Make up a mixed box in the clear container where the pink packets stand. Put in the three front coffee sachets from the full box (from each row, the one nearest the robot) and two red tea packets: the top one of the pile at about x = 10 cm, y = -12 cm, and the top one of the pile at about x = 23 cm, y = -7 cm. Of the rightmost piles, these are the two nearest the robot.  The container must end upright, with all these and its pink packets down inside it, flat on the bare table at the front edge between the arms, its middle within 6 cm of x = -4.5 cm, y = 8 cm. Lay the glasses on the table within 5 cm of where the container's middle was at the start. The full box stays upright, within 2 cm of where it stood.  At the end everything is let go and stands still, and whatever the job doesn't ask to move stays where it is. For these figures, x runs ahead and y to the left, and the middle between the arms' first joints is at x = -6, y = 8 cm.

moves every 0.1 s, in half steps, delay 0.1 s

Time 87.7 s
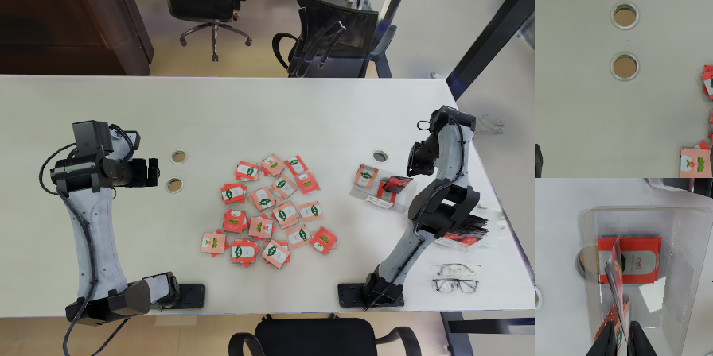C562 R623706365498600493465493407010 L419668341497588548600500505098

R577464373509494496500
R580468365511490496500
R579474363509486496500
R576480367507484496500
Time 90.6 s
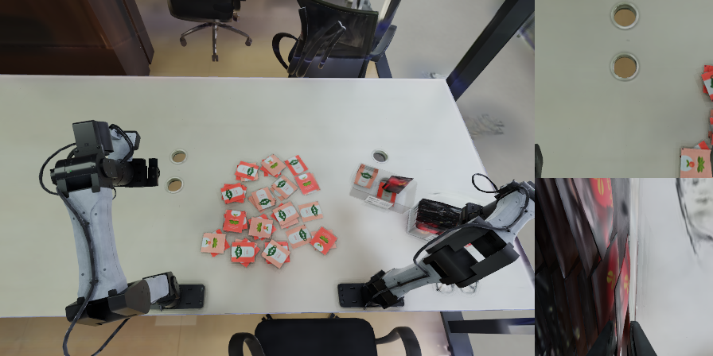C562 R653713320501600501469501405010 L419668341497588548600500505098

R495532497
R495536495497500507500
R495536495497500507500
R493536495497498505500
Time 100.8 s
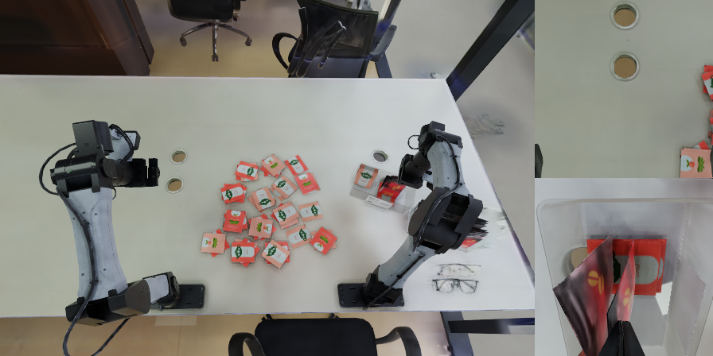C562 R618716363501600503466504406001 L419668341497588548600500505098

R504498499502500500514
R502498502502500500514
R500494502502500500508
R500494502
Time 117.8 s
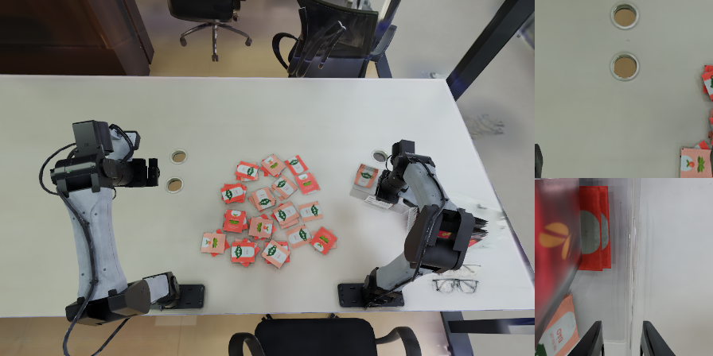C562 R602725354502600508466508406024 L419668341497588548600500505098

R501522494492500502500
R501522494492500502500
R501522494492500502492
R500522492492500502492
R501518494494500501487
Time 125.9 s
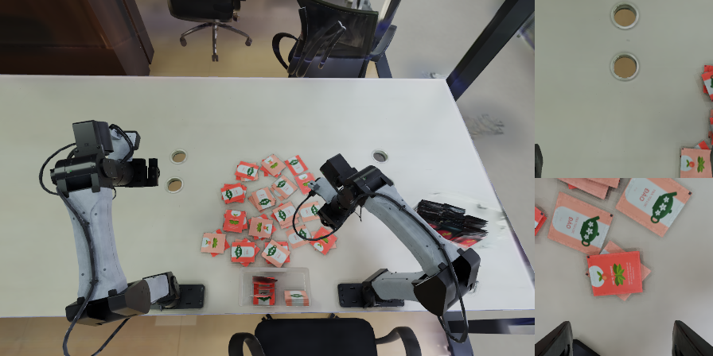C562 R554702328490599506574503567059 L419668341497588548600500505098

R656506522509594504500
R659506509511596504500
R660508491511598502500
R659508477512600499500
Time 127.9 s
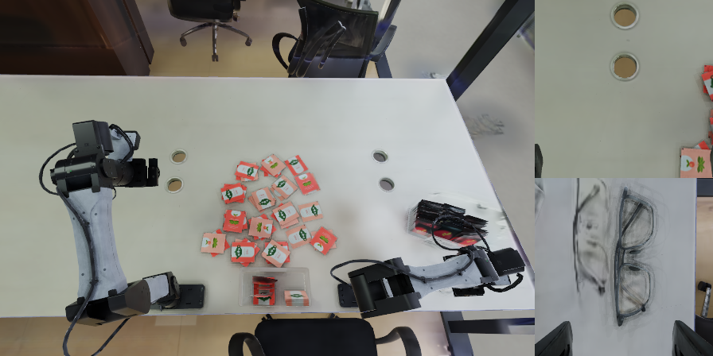C562 R645717286542591504504502400059 L419668341497588548600500505098

R501512485495508503500
R501512485495508503500
R501512485495508503500
R501512485495508503500
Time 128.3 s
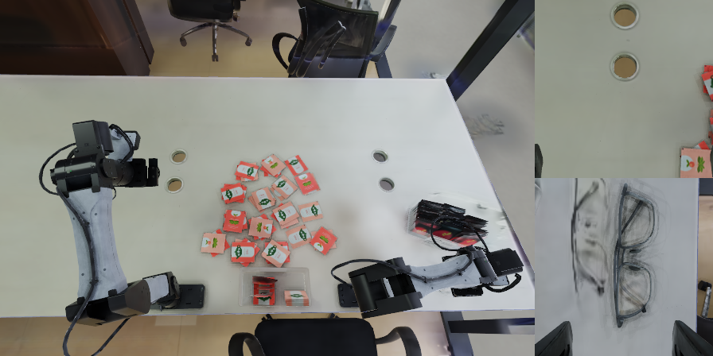C562 R645717286541591504504502400059 L419668341497588548600500505098

R501508487496508501500
R500504490498506500500
R501502494
hold
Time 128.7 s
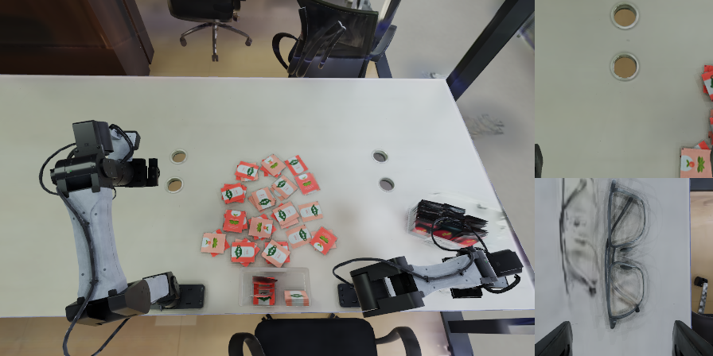C562 R645719284541591501501500400059 L419668341497588548600500505098

hold
hold
R513520501
R525540503
R529562502
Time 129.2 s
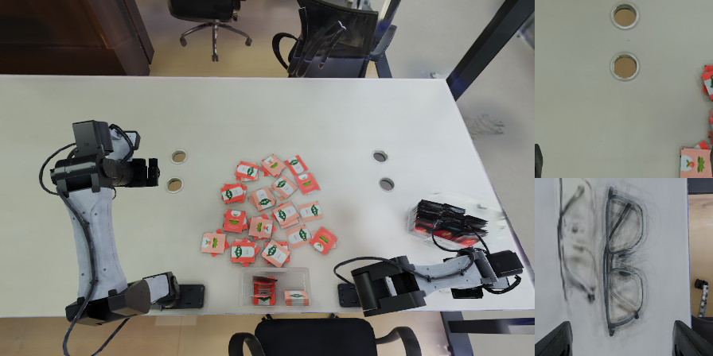C562 R648720284542591500500500400059 L419668341497588548600500505098

R529572502
R527572500
R523568501
R517554503499496504500
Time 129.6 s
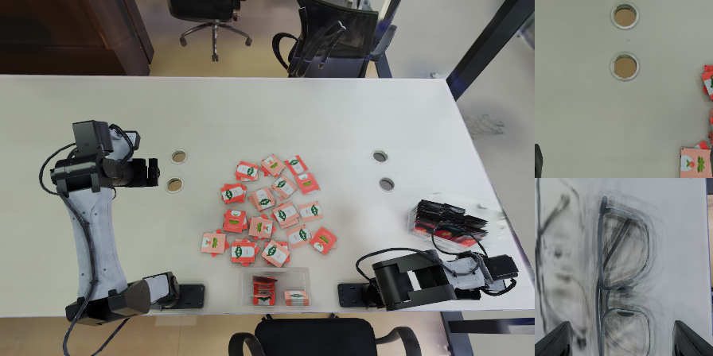C562 R654732284542591500498500400060 L419668341497588548600500505098

R511544504499494504500
R507532505
R505526503
R503514504
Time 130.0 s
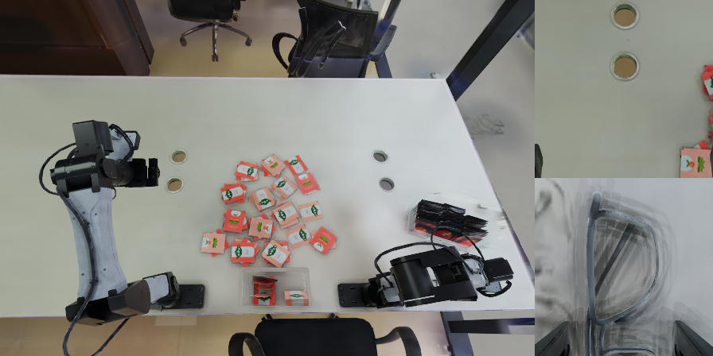C562 R657739284541591499498500400060 L419668341497588548600500505098

R500506502
R498502502
R499502504
R499502504500496502495
R499504504500496502495
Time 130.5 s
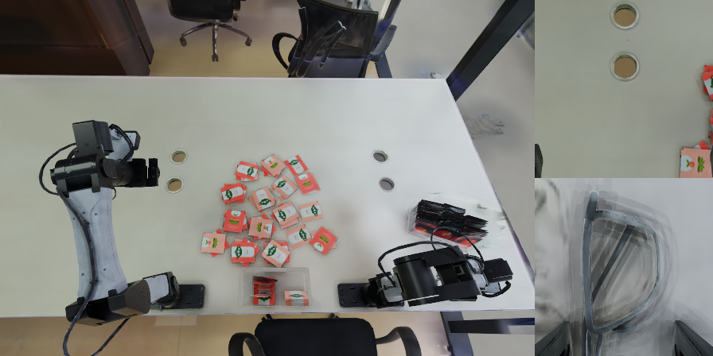C562 R657740284541591499498500400059 L419668341497588548600500505098

R499504504500496502494
R498502502500496502494
R498502502500498502494
R498502500500500502494
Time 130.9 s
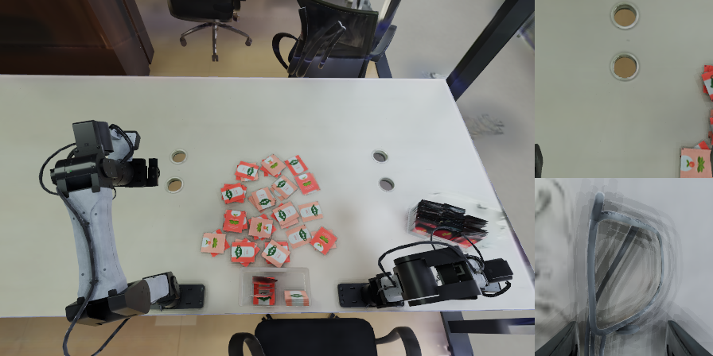C562 R657740285541591500500500400050 L419668341497588548600500505098

R498502500500500502494
R498502500500500502494
R498502500500500502494
R498502500500500502494
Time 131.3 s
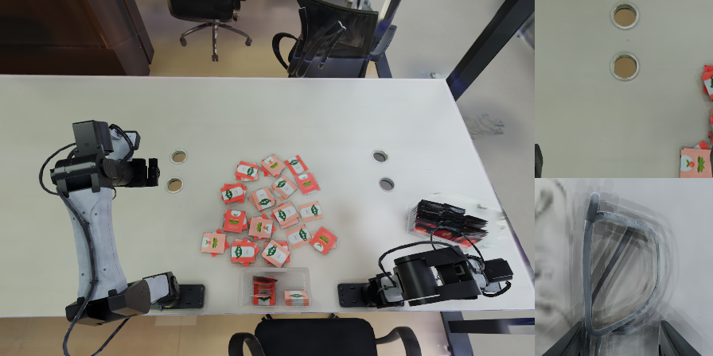C562 R657740285541591500501500400042 L419668341497588548600500505098

R498502500500500502494
R498502500500500500495
R496482501500500500495
R496464503500500502507
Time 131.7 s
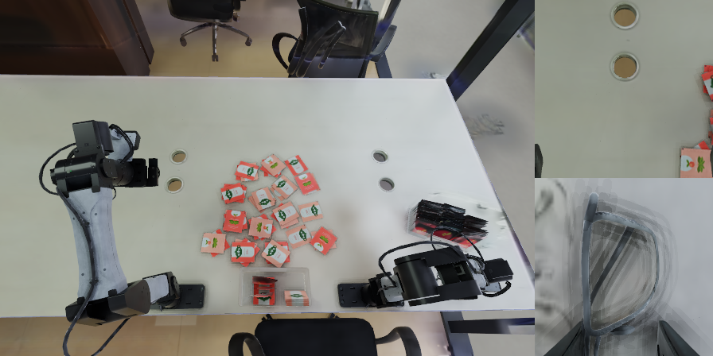C562 R657740285541591500501500400042 L419668341497588548600500505098

R494420511
R503378524502502491500
R517340533504502479500
R526322537504504472500
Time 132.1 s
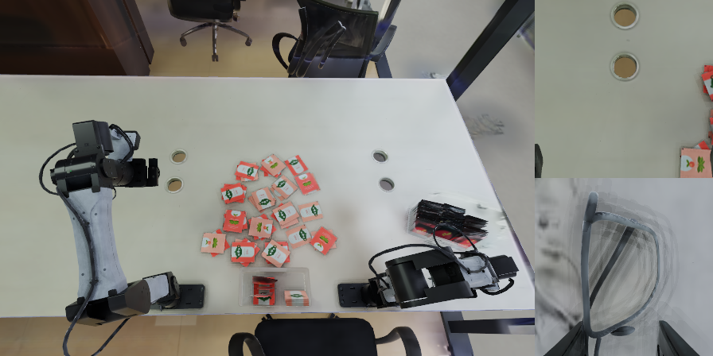C562 R650735285530595499502498400042 L419668341497588548600500505098

R509336551505494476500
R492352567506484478500
R465394597506456480500
R448428621508436480500
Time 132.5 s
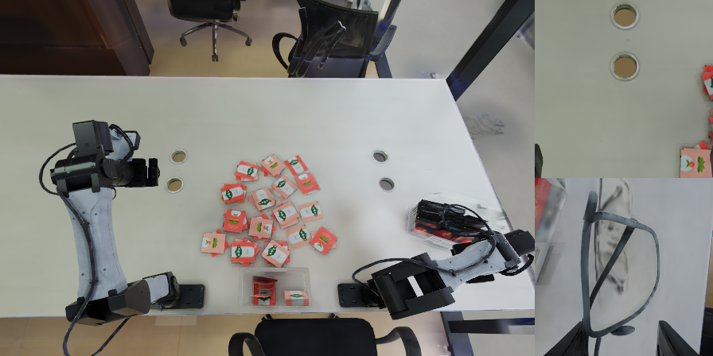C562 R648713293532595501509499400042 L419668341497588548600500505098

R429456636507418484500
R419468640508408488500
R414476643509400492500
R410478646511396494500
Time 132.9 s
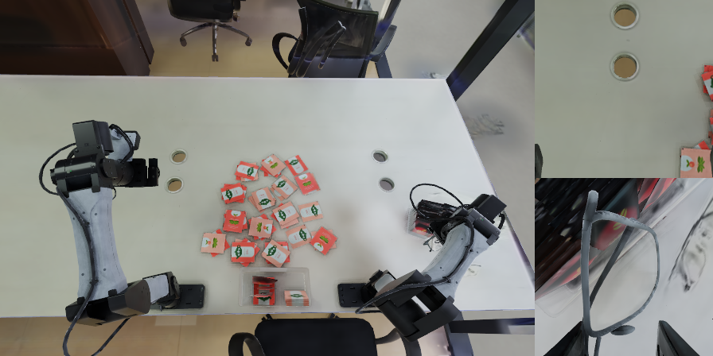C562 R635708316531593518555498416042 L419668341497588548600500505098

R409480652511392496500
R408476656513392495500
R405476659514392497500
R402478658514392499500
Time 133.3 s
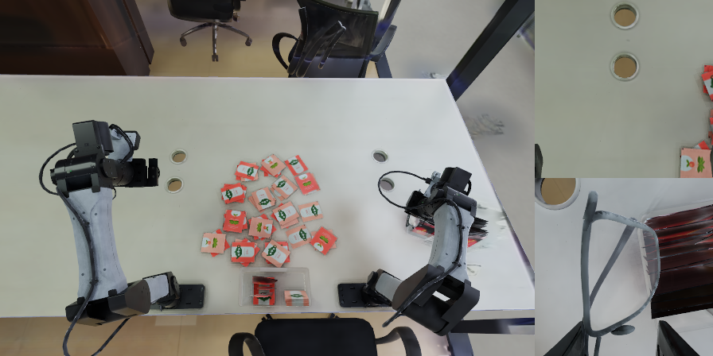C562 R620710339515594532591499460042 L419668341497588548600500505098

R409504640514404499500
R418526624516416499500
R438556585514440499500
R457574560513458501500
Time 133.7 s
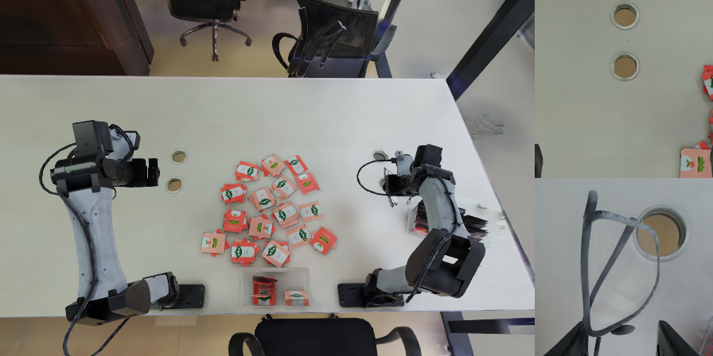C562 R608715358498594535600501502042 L419668341497588548600500505098

R473590526509476502500
R476606503503486504500
R479582496501492504500
R481556498501494504500
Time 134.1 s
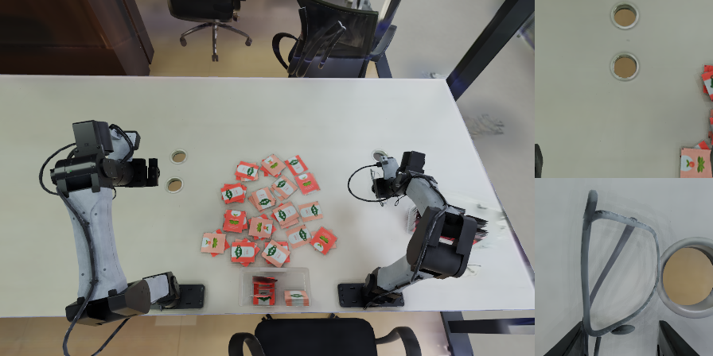C562 R605733365493592539598500518042 L419668341497588548600500505098

R485530505505494503500
R485520507507494503500
R485508505505496503500
R485500505505496503500
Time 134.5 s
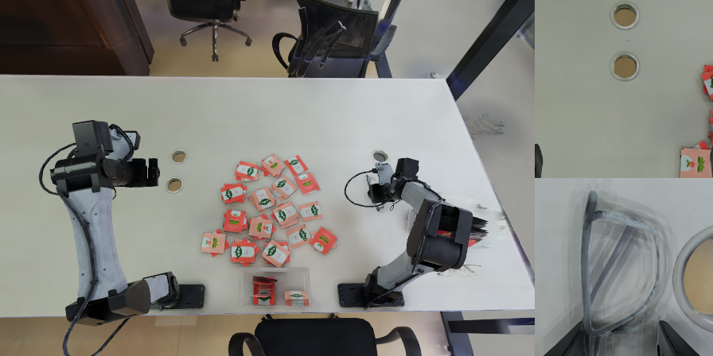C562 R604740365493592538598500518042 L419668341497588548600500505098

R485500505503496504500
R485500505
R485500505503496504521
R485498505503496504521
